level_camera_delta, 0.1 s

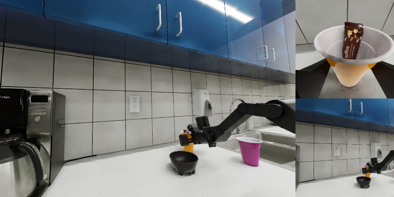R 257 219 729, -21 34 92, 98 1 22, 72. Camera 286, 0 -8 100, 100 2 0

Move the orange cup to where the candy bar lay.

R500479499501500500499
